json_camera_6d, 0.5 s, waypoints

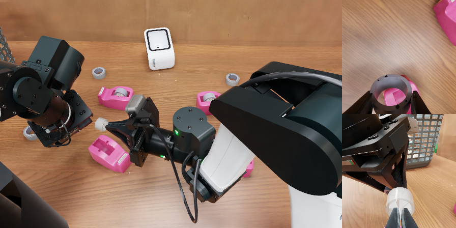R -125 29 511, -94 -25 22, 34 -72 60, 3. L -210 29 537, -4 26 97, 77 -61 19, 34. Camera 545, 0 -63 -78
{"right": {"position": [-0.125, 0.029, 0.511], "rotation": [-0.010, -0.643, -0.766, 0.336, -0.724, 0.603], "gripper": 0.003}, "left": {"position": [-0.210, 0.029, 0.537], "rotation": [-0.639, -0.750, 0.172, 0.768, -0.610, 0.192], "gripper": 0.034}}

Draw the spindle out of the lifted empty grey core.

{"right": {"position": [-0.124, 0.029, 0.510], "rotation": [-0.009, -0.642, -0.766, 0.334, -0.724, 0.603], "gripper": 0.000}, "left": {"position": [-0.243, 0.075, 0.561], "rotation": [-0.141, -0.985, -0.095, 0.982, -0.151, 0.114], "gripper": 0.028}}
